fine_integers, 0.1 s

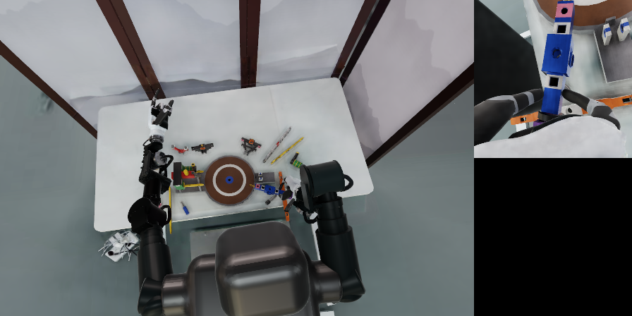R 325 -160 78, -16 56 -81, 93 -18 -31, 20, tips -29 132 183, -35 169 191, -34 130 137, -57 133 135, -75 133 133. L 678 258 292, 57 -42 71, 79 52 -32, 92, tips 55 103 187, 57 208 184, 48 129 136, 70 130 131, 89 132 128. Camera 40 19 1244, 36 -2 -93, -8 -100 -2
32549,-16047,7785,-20326,-15310,-2978,1963,-2935,13242,18275,-3498,16874,19095,-3436,13029,13714,-5705,13260,13540,-7538,13263,13332,67825,25752,29182,648,8208,-10547,9197,5516,10305,18715,5668,20766,18434,4791,12907,13563,6951,13018,13093,8860,13211,12809

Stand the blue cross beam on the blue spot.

33429,-15040,7906,-19995,-15759,-2905,0,-2944,13212,18291,-3515,16959,19118,-3436,13029,13714,-5705,13260,13540,-7538,13263,13332,67825,25753,29182,648,8208,-10547,9200,5518,10301,18714,5668,20766,18434,4791,12907,13563,6949,13018,13090,8860,13211,12809
